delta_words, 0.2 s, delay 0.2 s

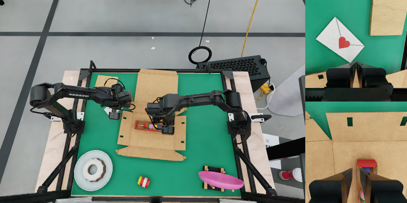R 82 932 296, 5 100 0, -11 0 -99, 12. L -203 947 412, 4 93 37, 9 -37 92, 0. Camera 1012, -1 91 40, 100 1 0

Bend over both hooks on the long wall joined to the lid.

R right 22 away 12 tipaway 0 close 1 L down 9 away 1 tipaway 0
